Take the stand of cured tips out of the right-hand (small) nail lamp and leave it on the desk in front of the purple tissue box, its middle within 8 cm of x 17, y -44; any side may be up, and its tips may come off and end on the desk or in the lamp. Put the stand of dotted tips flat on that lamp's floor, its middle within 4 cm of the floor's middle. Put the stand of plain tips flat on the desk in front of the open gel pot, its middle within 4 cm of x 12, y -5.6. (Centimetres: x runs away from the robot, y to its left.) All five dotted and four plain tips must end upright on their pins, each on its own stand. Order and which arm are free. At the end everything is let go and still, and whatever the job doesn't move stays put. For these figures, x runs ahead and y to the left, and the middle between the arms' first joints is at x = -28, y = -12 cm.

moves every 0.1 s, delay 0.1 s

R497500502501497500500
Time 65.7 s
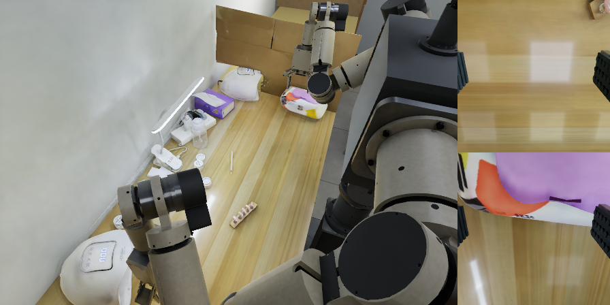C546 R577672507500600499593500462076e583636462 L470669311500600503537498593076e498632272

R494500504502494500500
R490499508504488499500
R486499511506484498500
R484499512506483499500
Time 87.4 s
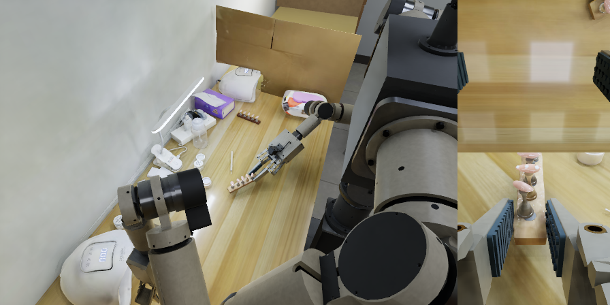C546 R525688407426553459452501588021e645663453 L470669311500600503537498593076e498632272

R502495556501522499490
R502496555500522498490
R502496556500523498490
R503496556500523498490
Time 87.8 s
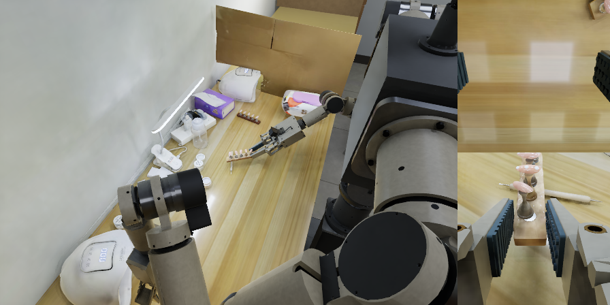C546 R526685436417555492490499599021e654658443 L470669311500600503537498593076e498632272

R504496555499522499490
R506495553499521499490e498491485
R508494550499520498490e494493488
R508493543500517499490
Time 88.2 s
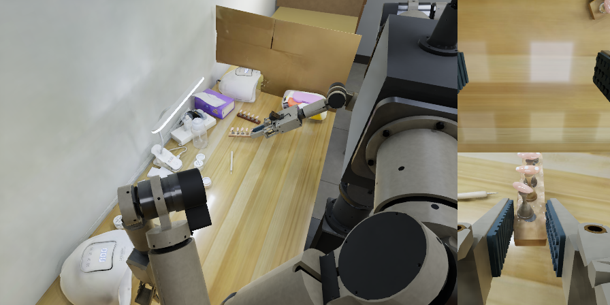C546 R528683460420557519523500597021e654653433 L470669311500600503537498593076e498632272

R509494536500515500490
R511495534499515500490
R512496532499514500490e496500500
R515495534500516500490e496503504
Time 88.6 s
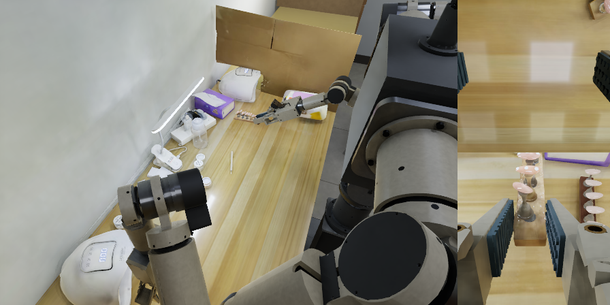C546 R533681476427558536545501589021e651649427 L470669311500600503537498593076e498632272

R516493537500517500490
R520496538499518499490
R522499538498519499490e487501499
R521501538498519498490e484509509
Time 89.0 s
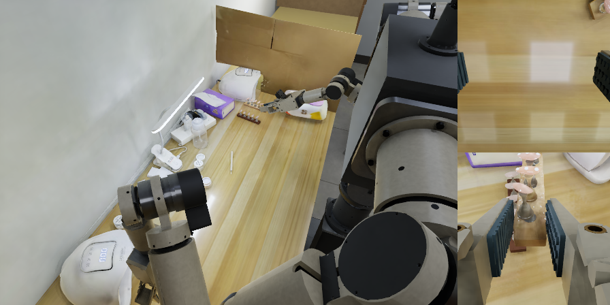C546 R543680493442560555569501573021e647649426 L470669311500600503537498593076e498632272

R519500540498518498490
R514502536498514499490
R509504530499510500490e486514521
R506503521499507500490e493517527
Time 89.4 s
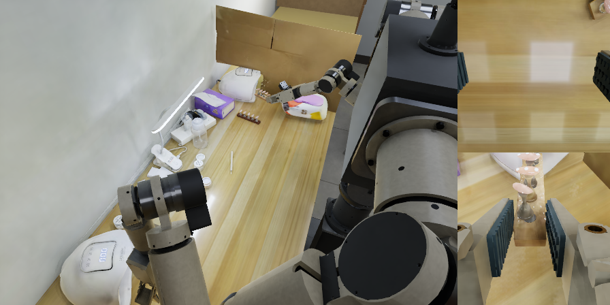C546 R550681509457563565583500555021e640651430 L470669311500600503537498593076e498632272

R503501515500503500490
R500501507
Re499504506
Re500503505
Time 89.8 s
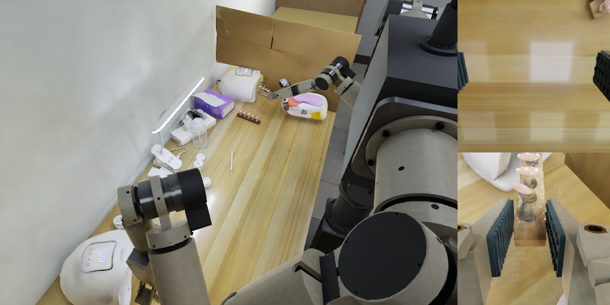C546 R551682513459563566585500553021e638655436 L470669311500600503537498593076e498632272

hold
hold
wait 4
R500502508501502500490
R500503516502504501490
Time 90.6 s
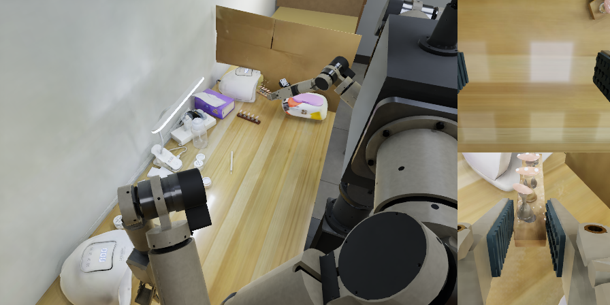C546 R550682514459562567585500552021e638656438 L470669311500600503537498593076e498632272

R498505523502505501490e494511524
R497508528501506501490e491513530
R493507529503503502490
R492508527504500502490
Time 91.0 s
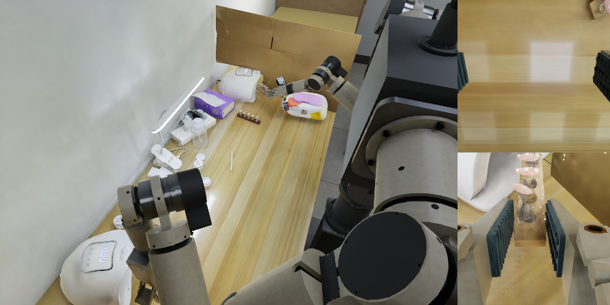C546 R549685525462559571589501546021e636660447 L470669311500600503537498593076e498632272

R491507525506498503490
R489506525507496504490
R487508524506492503490
R485509525506490503490
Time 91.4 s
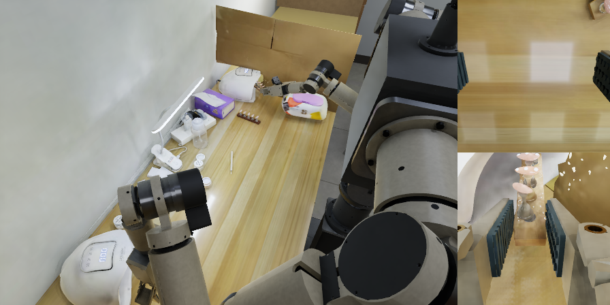C546 R543688536453550573585501553021e639663458 L470669311500600503537498593076e498632272

R482508520505488503490
R480507515505486503490
R484506510504489502490
R488506506502491501490
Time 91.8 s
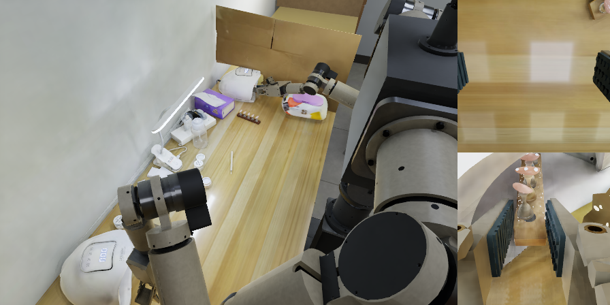C546 R535691542438543566573500568021e645665471 L470669311500600503537498593076e498632272

R493504502501495501490
R500504501
R500503500
hold
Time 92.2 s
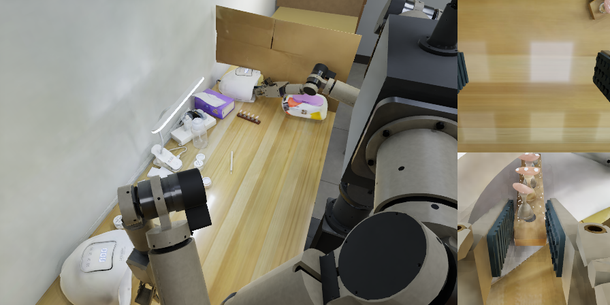C546 R533693543435542564570500571021e647665476 L470669311500600503537498593076e498632272

hold
hold
R500500500500500500514
R500500500500500500508
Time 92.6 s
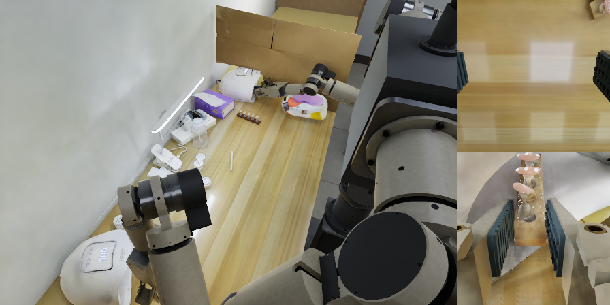C546 R533693543435542564570500571023e647665476 L470669311500600503537498593076e498632272

R500500500500500500505
hold
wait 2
R505500495499500498500
R510500490497500497500
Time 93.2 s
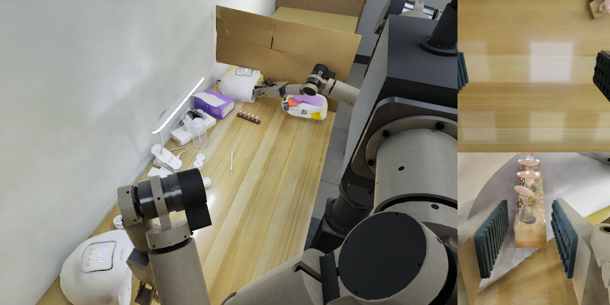C546 R534693542436543564570500571030e648665475 L470669311500600503537498593076e498632272

R511500489497500497500
R510499491498500497500
R506499495
R501500499
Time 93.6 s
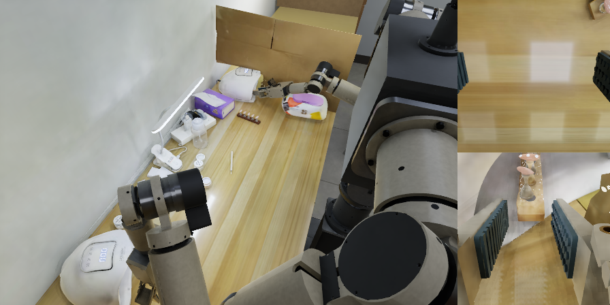C546 R538692538437547562570500571030e650664474 L470669311500600503537498593076e498632272

hold
hold
hold
R500500500500500500471
R500500500500500500471
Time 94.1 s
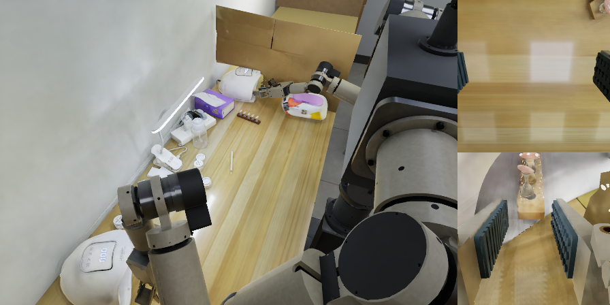C546 R538692538437547562570500571018e650664474 L470669311500600503537498593076e498632272

R500500500500500500483
hold
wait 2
R497501504502499500500
R494501507504498500500
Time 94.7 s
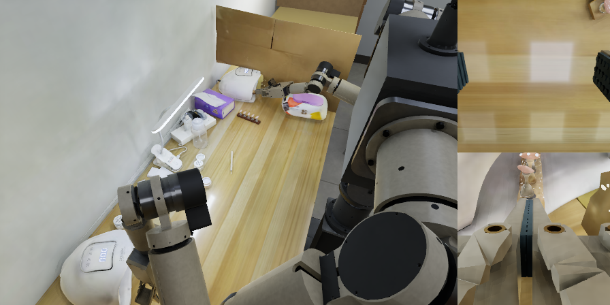C546 R537693539437546562570499571000e649664474 L470669311500600503537498593076e498632272

R493500507505498499500
R492500507505498499500
R492500507505498499500
R492500507505498499500
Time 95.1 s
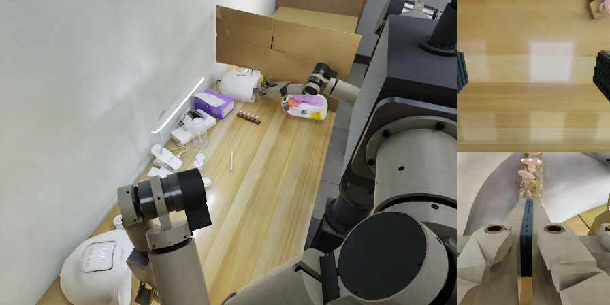C546 R534693542436543564568493573000e648665477 L470669311500600503537498593076e498632272

R492500507505498499500
R493500506505498499500
R496500503
hold
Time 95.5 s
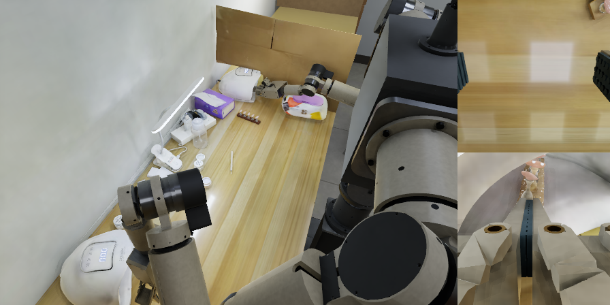C546 R531693545435539565566487574000e647665478 L470669311500600503537498593076e498632272

hold
hold
R505498495
R509497491
R513492486496504501515
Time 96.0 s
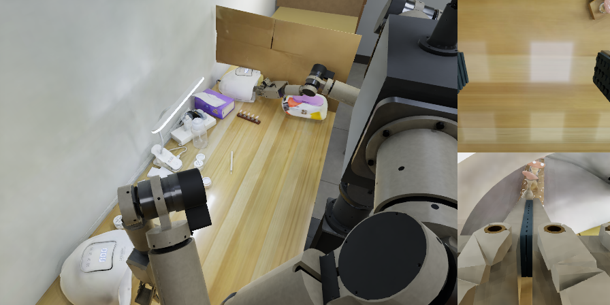C546 R533692543434539565565487574000e648665476 L470669311500600503537498593076e498632272

R516487481493507502515
R513485480493507503528
R511486481493508503518
R506489485495506503512
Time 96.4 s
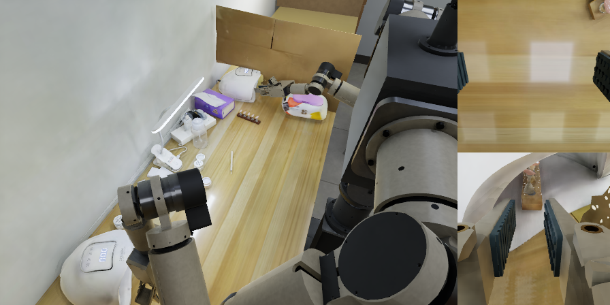C546 R539686534441544568574497567028e648664467 L470669311500600503537498593076e498632272

R503493490496504502500
R502497495498502501500
hold
hold
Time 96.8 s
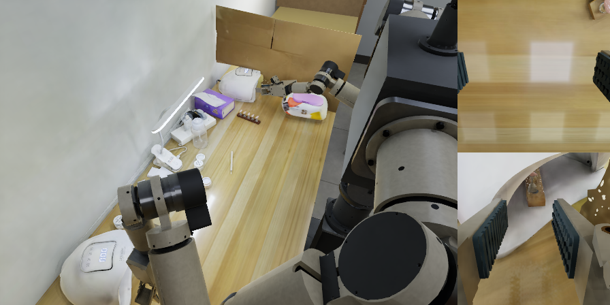C546 R540684532442545568576500565030e646664461 L470669311500600503537498593076e498632272

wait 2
R502497496498502498500
R505495491496504497500
R508491483493506495500
R512488476490509493500
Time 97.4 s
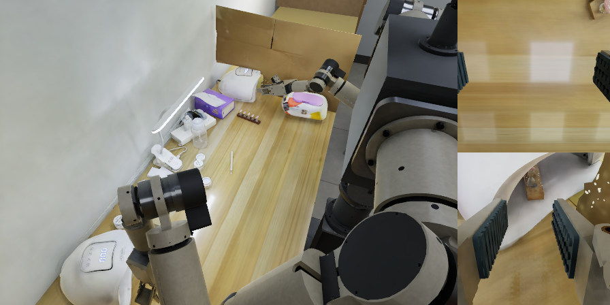C546 R543682528449553568580500560030e640662455 L470669311500600503537498593076e498632272

R513485470488512493500
R516485466486513492500
R518487462485514494516
R520490463486516495516e466486488
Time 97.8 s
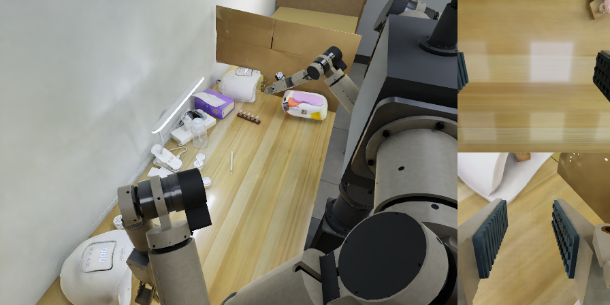C546 R551677514471571564591500542036e624656442 L470669311500600503537498593076e498632272

R521494464489517497526e476492497
R522496467492517498517
R523503469492517498511
R522507473494516500500e498499498
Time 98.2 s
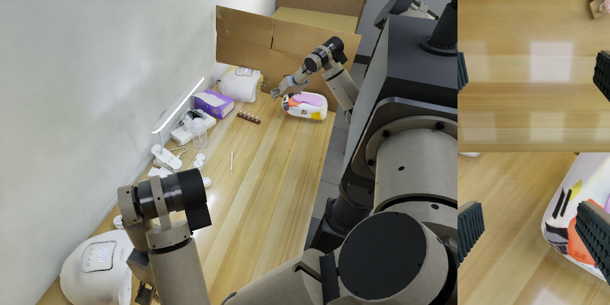C546 R562676499491582557599500516061e617652437 L470669311500600503537498593076e498632272

R523512476495516500500e504506506
R524515481497516500500
R525518485498515500500
R525521488498514500500e512510509
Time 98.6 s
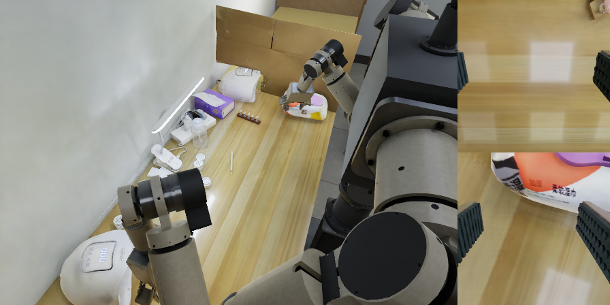C546 R571682491503585553600501494061e619652436 L470669311500600503537498593076e498632272

R524521492498513500500e512514518
R522520498499511500500
R516515499499508500500
R511511499499505499500e505508513
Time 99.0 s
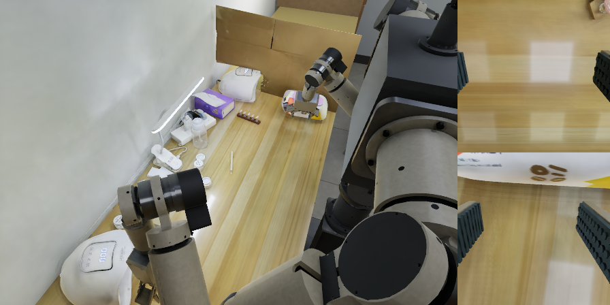C546 R582691487513586549597501474061e624656440 L470669311500600503537498593076e498632272

R506506500e502507513
R501500502
hold
hold
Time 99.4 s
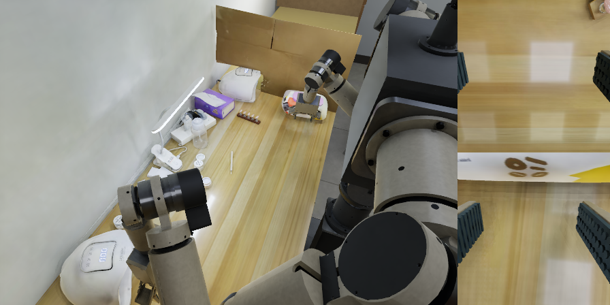C546 R583693487514586549596500472061e625657442 L470669311500600503537498593076e498632272

R500500501
R500500502
R501500503
R501500503e500504509
R500500502e500504510
R500500503
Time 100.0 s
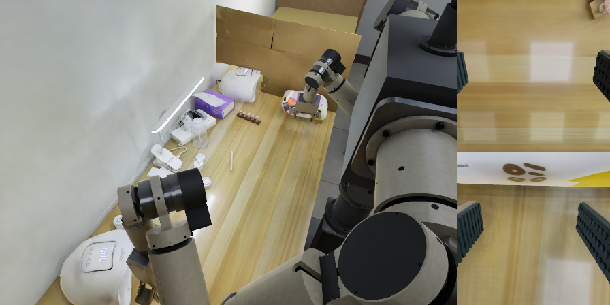C546 R583693488514586548596500472061e625658444 L470669311500600503537498593076e498632272

R501500503
hold
R500500502
R500500502
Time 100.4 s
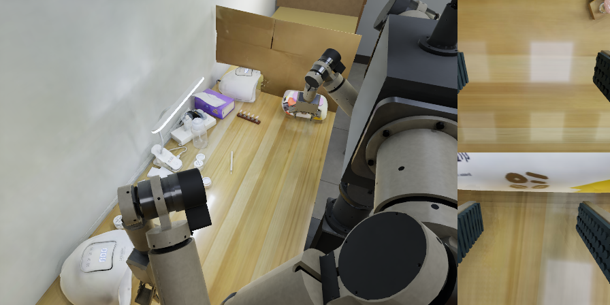C546 R584693489514586549596500472061e625658445 L470669311500600503537498593076e498632272

R500500502
R500500503
R500500503500501501500
R500500502
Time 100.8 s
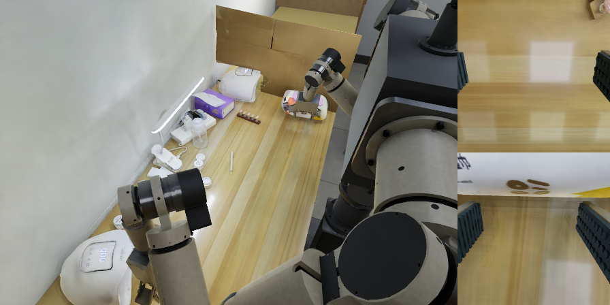C546 R584692490514586549596501472061e625659446 L470669311500600503537498593076e498632272

R501501502
R501501502
R500500502
R499500502500501500500
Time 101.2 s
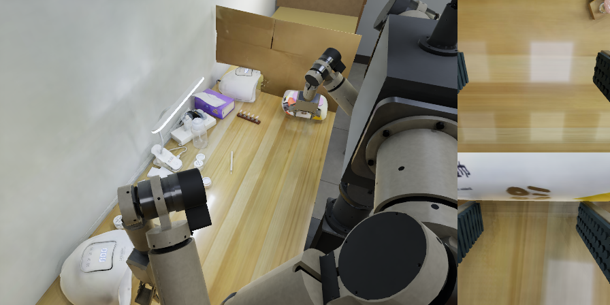C546 R584693491514586548596501471061e625659446 L470669311500600503537498593076e498632272

R499500502
R499500503500502500500
R499500503
R499500502
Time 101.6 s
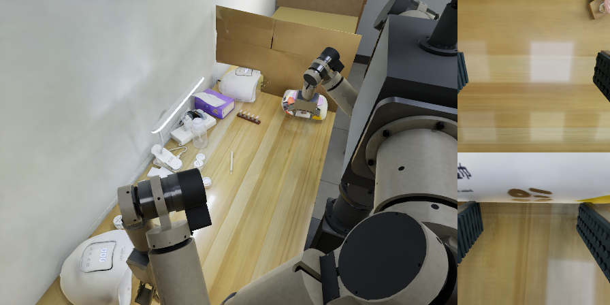C546 R583693492515586548595501469061e624659447 L470669311500600503537498593076e498632272

R500500502500502500500
R500500502
R499500502
R499500503500501500500
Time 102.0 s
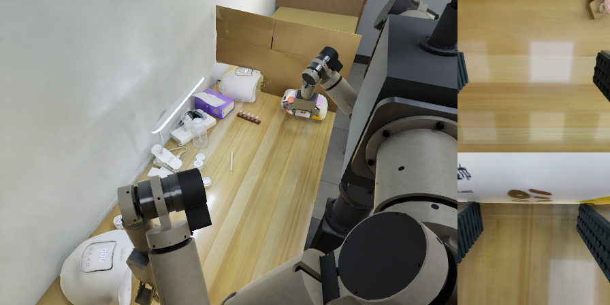C546 R583693493516586548595501468061e623659447 L470669311500600503537498593076e498632272

R499500503500502500500
R499500502
R499499502500502500500
R500499502
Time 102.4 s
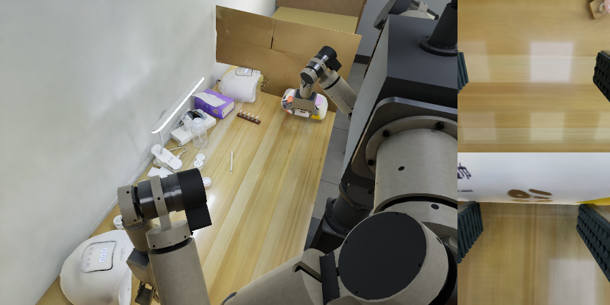C546 R583693494517586547594501465061e622658448 L470669311500600503537498593076e498632272

R499500503
R499500502500501500500
R499500502
R499500503500502500500
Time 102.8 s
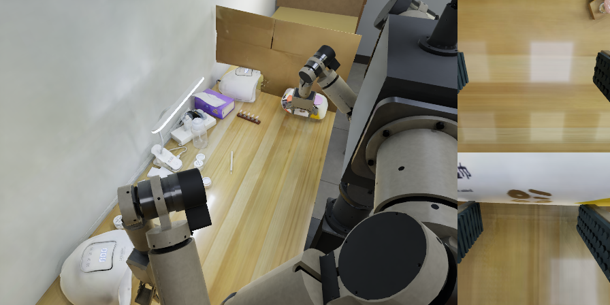C546 R582693494517586547593501464062e621658448 L470669311500600503537498593076e498632272

R499500502
R500500502500502500500
R500500503
R499500503
